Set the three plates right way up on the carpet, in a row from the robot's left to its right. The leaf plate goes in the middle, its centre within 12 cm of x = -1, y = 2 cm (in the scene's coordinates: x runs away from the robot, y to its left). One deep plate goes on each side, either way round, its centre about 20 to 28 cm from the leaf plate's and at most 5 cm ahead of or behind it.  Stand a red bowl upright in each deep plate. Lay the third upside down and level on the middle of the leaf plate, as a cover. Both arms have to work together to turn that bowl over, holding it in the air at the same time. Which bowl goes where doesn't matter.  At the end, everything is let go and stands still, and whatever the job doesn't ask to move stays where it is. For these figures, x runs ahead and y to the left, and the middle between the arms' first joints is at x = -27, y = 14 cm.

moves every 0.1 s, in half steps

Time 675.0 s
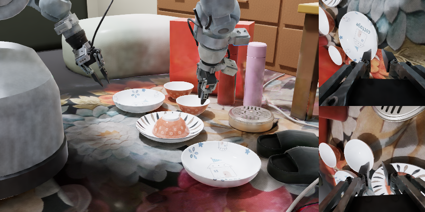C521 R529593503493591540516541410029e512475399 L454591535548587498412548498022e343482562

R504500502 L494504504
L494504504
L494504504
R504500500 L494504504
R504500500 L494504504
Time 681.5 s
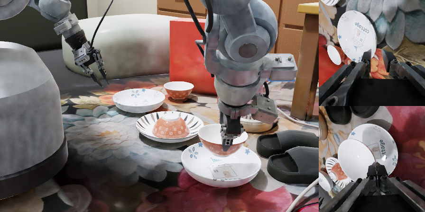C521 R531590417503591541492541409003e489449350 L453592536548588498412548498023e343482562

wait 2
R500514500 L513498506
R500530500 L525498512
R498548499 L554492526500500500500
R499556497 L571488536501500503500
R502542496 L597480551
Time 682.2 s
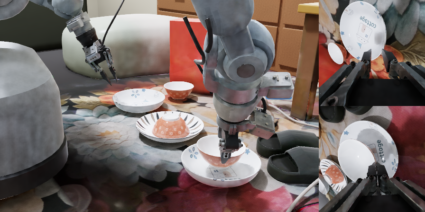C521 R531599418503591541492541409003e491455353 L463591541545589498411545498023e350487564

R503524495 L612480558502500501500
R504510497498502499522 L620480564503500504500
R500504500500502500522 L623480563
R499492497500500500517 L612492554502500501505
R499484493500500500505 L597506547503500504505
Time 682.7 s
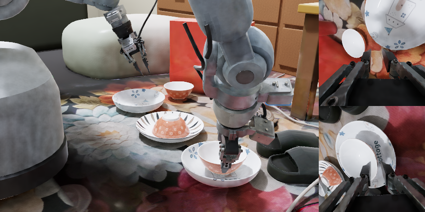C521 R531600416503591540491541409023e491455353 L490588555542591500409542499025e370497565

R498466486 L576518532
R500452482 L562524523
R500444482 L534528512501500503500
R501444485 L521524503
R499456488 L510514498
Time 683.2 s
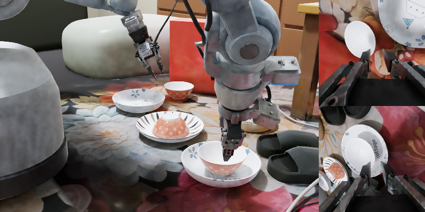C521 R531590411503592540491540409023e488447348 L500593560541591500409541498027e382502564

R501468494 L504506497
R500484500 L504500497
R503492504 L505498498
R503498504 L505498498
R503498504 L504498497
L504498495
L504498495
L504498497
L504498497
L504498495
L504498497
L504498497
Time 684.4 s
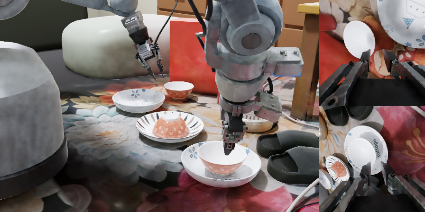C521 R531586410503591540491540409023e486444347 L501594560540591500409540499027e383502563

L504498497
L504498497
L509512491
L516526485
L519548484
L522560491
L515548496
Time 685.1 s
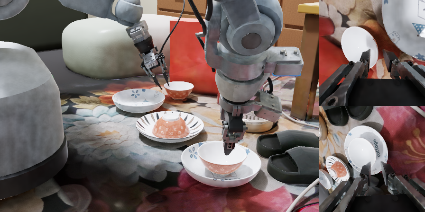C521 R531586410503591540491540409023e486444347 L506602556541591500409541499027e388505560

L508532502
L504514506500498500473
L499506502500500500473
L498502499500500500483
hold
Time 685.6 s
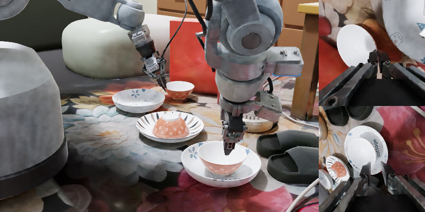C521 R531586410503591540491540409023e486444347 L507605557541591500409541499004e390506559

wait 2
L497496501
L497490501
L495472497
L491460496
L492452494
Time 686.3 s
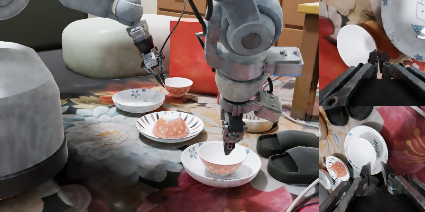C521 R531586410503591540491540409023e486444347 L505601556541591500409541499004e388505560

L492450494
L494460495
L495468496
L495484497
L500492500
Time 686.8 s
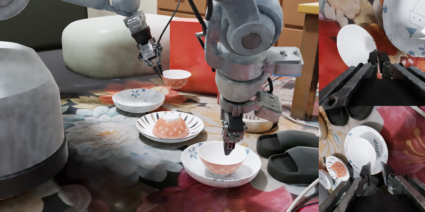C521 R531586410503591540491540409023e486444347 L503593555541591500409541499004e384503563

L499498502
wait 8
L487500496
L472500489
L446498470
L431496454
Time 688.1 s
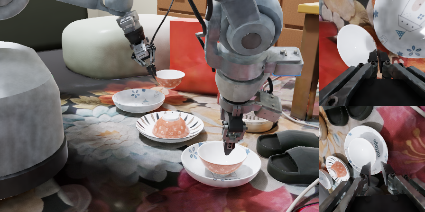C521 R531586410503591540491540409023e486444347 L495592552541591501409541498004e378501563

L409496436
L397494428
L400496430
L413496436
L440496454
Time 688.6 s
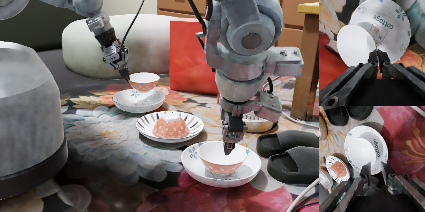C521 R531586410503591540491540409023e486444347 L473591538541591501409541498004e360495562

L456498466
L482498482
L495500493
hold
hold
L504514497499500502497
